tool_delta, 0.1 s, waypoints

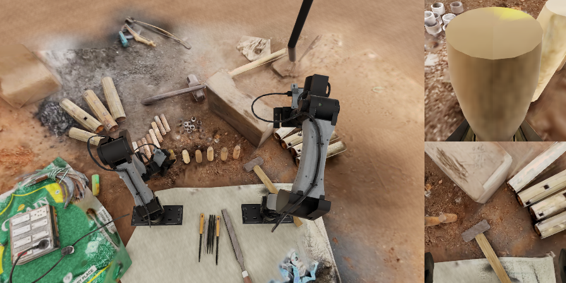R 272 662 430, 1 89 45, 100 0 -2, 98. L -208 1011 432, 63 47 62, 71 -2 -71, 30. Camera 1064, 0 89 46, 100 0 0

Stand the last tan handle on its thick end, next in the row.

R500500500500500500500 L498497505500500501485
